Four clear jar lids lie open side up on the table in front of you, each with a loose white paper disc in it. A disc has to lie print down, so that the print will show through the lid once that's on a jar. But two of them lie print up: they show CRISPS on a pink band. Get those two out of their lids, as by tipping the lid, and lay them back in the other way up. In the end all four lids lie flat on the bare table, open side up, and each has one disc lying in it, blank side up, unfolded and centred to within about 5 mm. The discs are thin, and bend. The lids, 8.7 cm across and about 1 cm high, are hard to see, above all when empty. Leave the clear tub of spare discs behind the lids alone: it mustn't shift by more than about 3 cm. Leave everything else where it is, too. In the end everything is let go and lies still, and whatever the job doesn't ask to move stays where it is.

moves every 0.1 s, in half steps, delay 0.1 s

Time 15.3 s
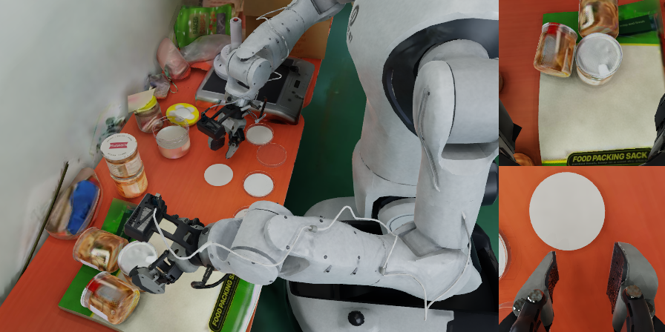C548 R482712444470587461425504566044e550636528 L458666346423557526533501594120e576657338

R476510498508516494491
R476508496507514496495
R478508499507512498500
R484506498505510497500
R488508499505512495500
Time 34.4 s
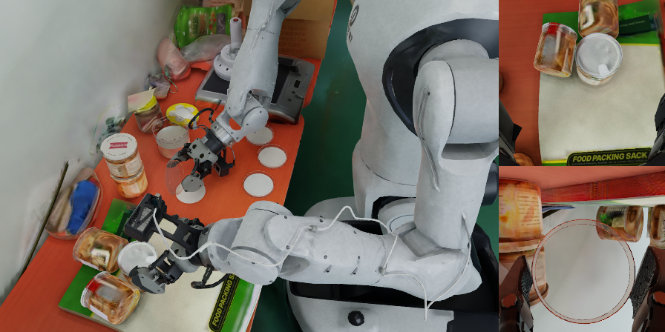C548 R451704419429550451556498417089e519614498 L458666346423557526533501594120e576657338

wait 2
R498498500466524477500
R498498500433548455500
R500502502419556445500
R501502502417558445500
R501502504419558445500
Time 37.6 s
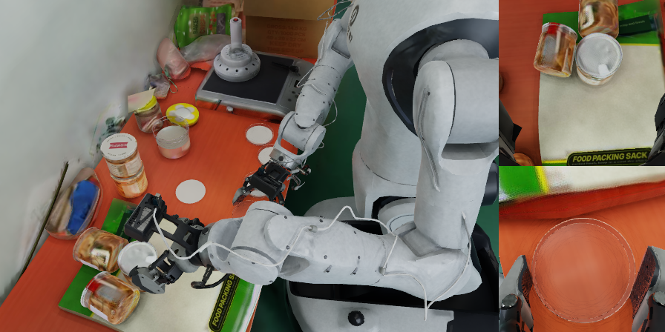C548 R501716394447557437419488557089e565658505 L458666346423557526533501594120e576657338

R500516500
R500506500500500500514
R500500498500500500514
R481472510500500500510
R464446520
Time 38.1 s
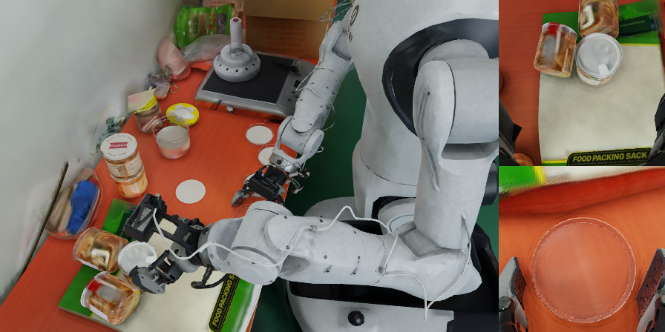C548 R501718394448558437419491558101e565659504 L458666346423557526533501594120e576657338

R442448533505502495488
R437468538511504488494
R430474541514506487488
R431480539514506487488
R429488536515506487488e461488482
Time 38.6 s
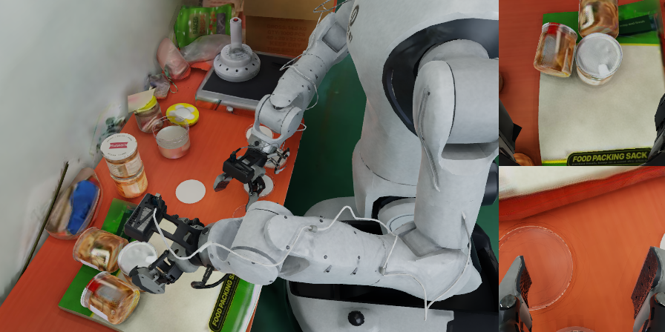C548 R488710402453568443420494559089e558655506 L458666346423557526533501594120e576657338

R429492538516506485488e460488478
R431494539514506485488
R428498540514506487488
R431502539514506487488
R455500522508504492488
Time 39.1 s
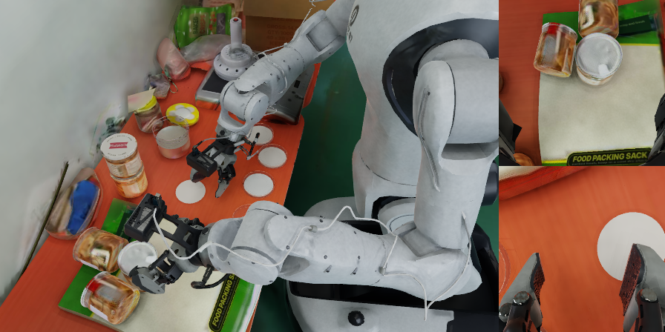C548 R473710411460580454421496562069e548651502 L458666346423557526533501594120e576657338

R460502521508504492488
R459510525511502488488
R452508529511504490488
R460506521508504494488
R470506515506504493488
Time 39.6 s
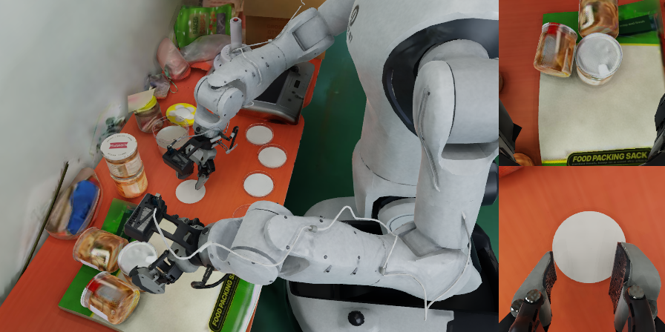C548 R462712418467587463423498564048e540647496 L458666346423557526533501594120e576657338

R476506513506504491488
R481506510508504492491
R485506509508502494495
R488506505506502493500
R488508507506502493500
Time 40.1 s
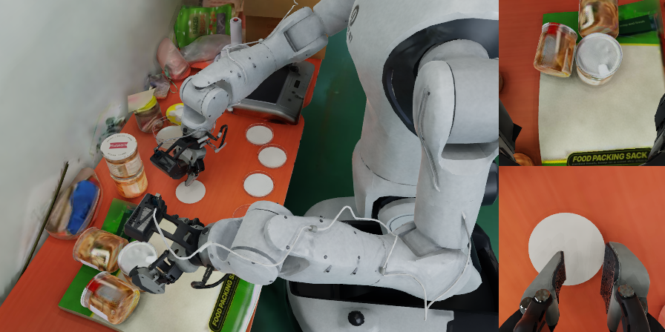C548 R457715421473591470425499566031e534643490 L458666346423557526533501594120e576657338

R488506505505502495500
R488506505505502495500
R493504502
hold
hold
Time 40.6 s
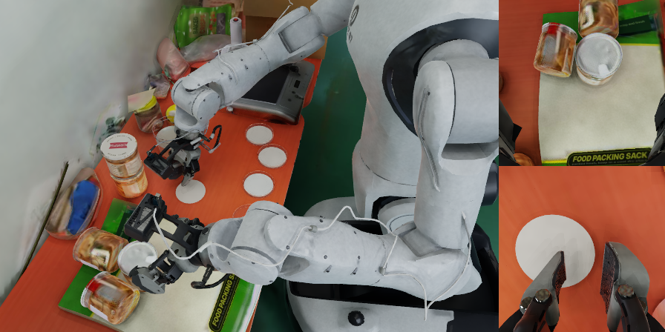C548 R455716423476593474426500567031e531640486 L458666346423557526533501594120e576657338

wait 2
R500506502
R499512504
R497514503
R497516503
R500510502
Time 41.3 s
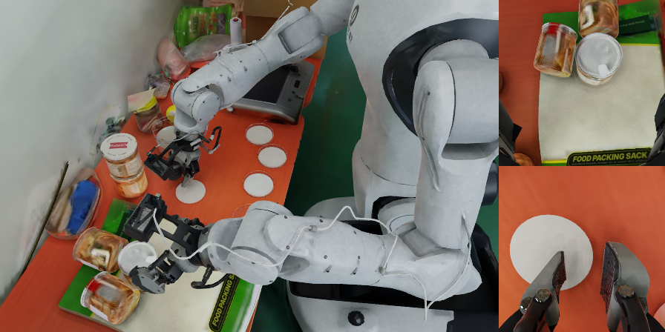C548 R454718423476593473426500567031e531640485 L458666346423557526533501594120e576657338

R500510502
R500512500
R502510500
R502506500500500500470
R500502500500500500470
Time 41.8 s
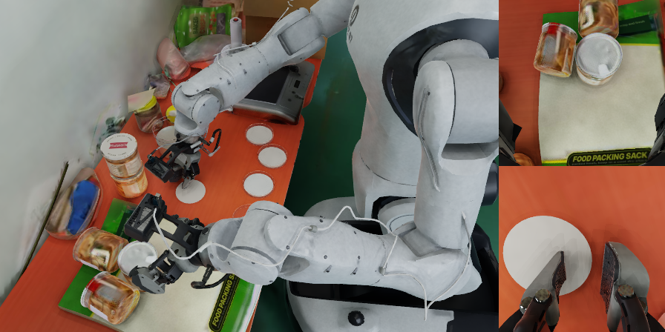C548 R454720424476594474426500567031e531640484 L458666346423557526533501594120e576657338

R500502500500500500482
R500500500500500500493
R498500500500500500493
R498500500500500500493
hold
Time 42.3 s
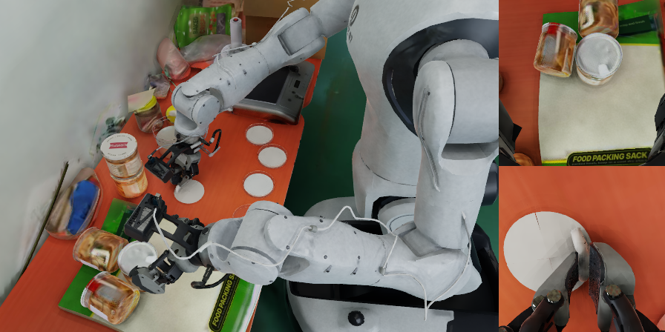C548 R454721423477594474426500567008e531640484 L458666346423557526533501594120e576657338

hold
hold
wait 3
R505474497
R510446494
R534426478
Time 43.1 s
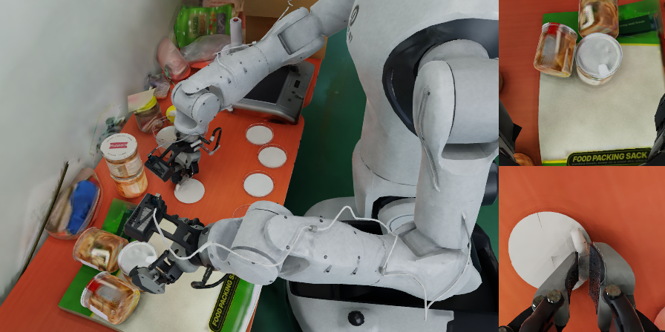C548 R455717423477594474426500567008e532641485 L458666346423557526533501594120e576657338

R556420466
R564440456
R561460461
R562474466
R540486479
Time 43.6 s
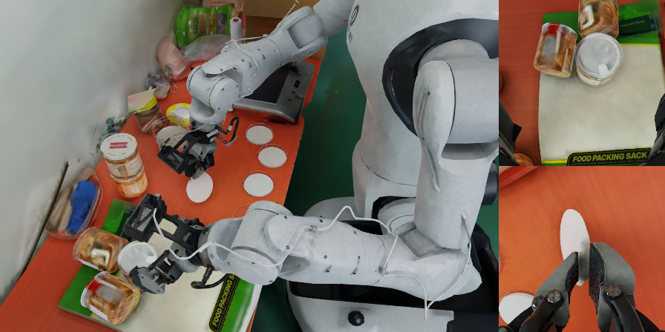C548 R468702415476593474426500567008e535643491 L458666346423557526533501594120e576657338

R541490477
R554490472e502500509
R567488461e500500508
R542494479
R541496477
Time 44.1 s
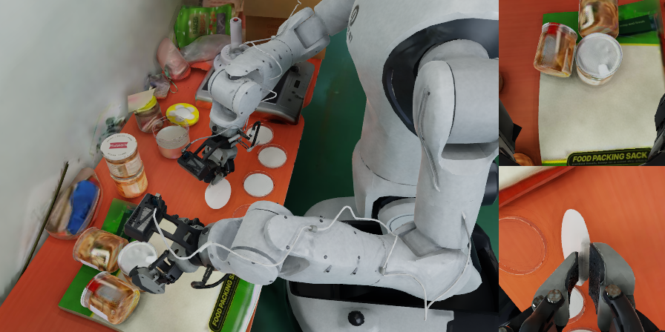C548 R480699407476593473426500567008e536644492 L458666346423557526533501594120e576657338

R554500472
R570498459e499498498
R548500473e489488503
R538502478
R540504479
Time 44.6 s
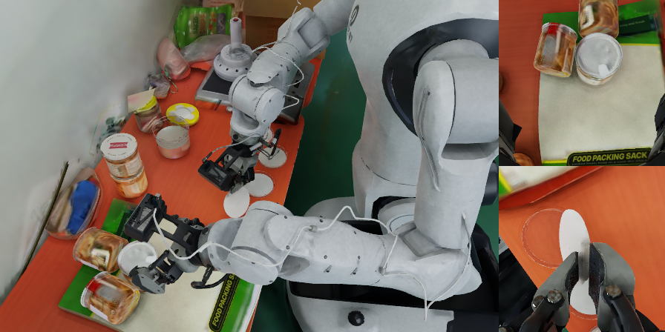C548 R491698401477593473426501567008e536644492 L458666346423557526533501594120e576657338

R548506473
R541506477e491492494
R533506483e486486499
R518502492
R514506493
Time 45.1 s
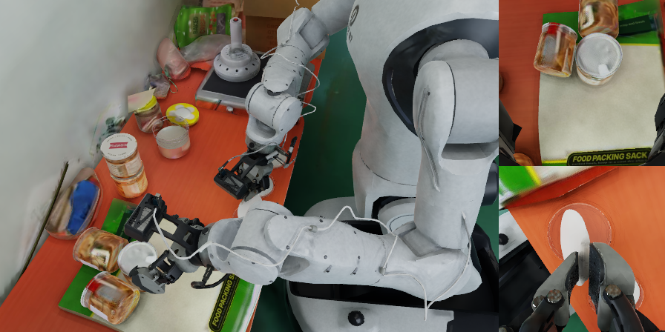C548 R499699396476594474426500567008e535644490 L458666346423557526533501594120e576657338

R514508493
R516510494e489488502
R514512493e485484501
R509510498
R511510497
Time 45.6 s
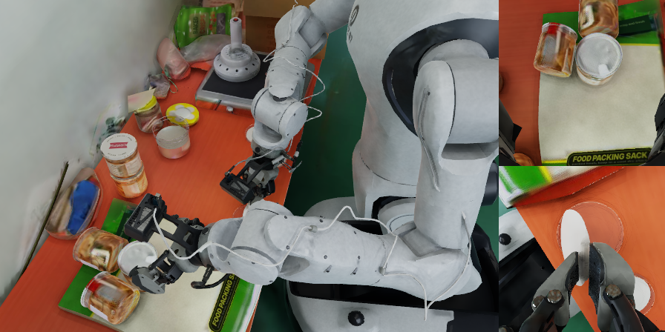C548 R502701394476593473426500567008e533642490 L458666346423557526533501594120e576657338

R511508497
R507504498
Re491492502
Re491490502
hold
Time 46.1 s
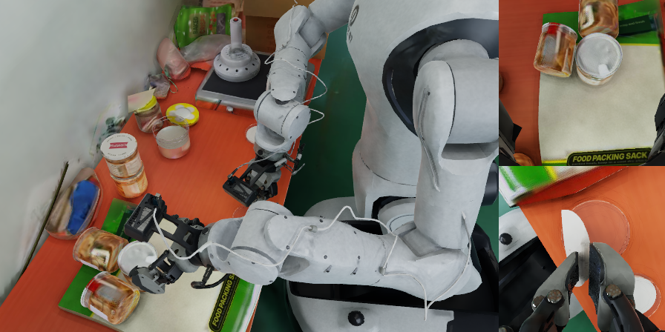C548 R504702393477593473426500567008e533642490 L458666346423557526533501594120e576657338

hold
hold
hold
hold
hold
hold
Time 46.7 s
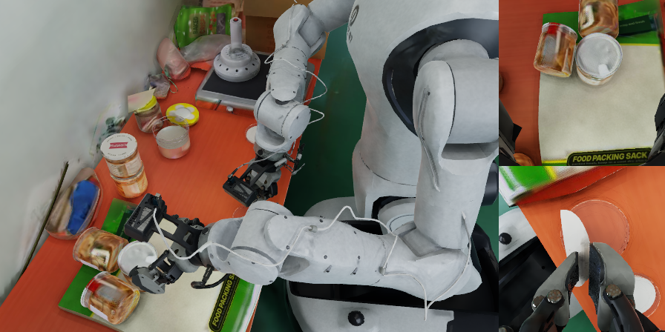C548 R504702393477594474426500567008e532641490 L458666346423557526533501594120e576657338

hold
R482520516
R466536529
R472532528
R481528520
R482528516
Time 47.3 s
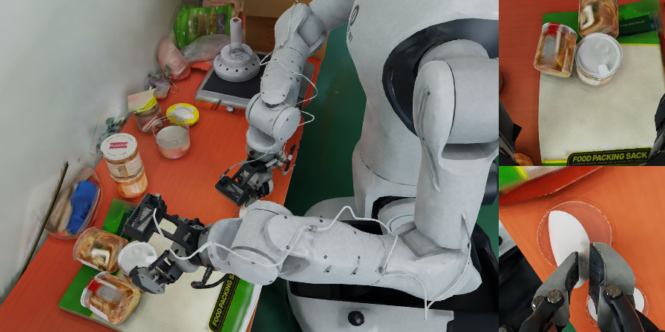C548 R499707397476593474425500567008e533642492 L458666346423557526533501594120e576657338

R481532520
R489520512
R494516509
R492516506
R494516507
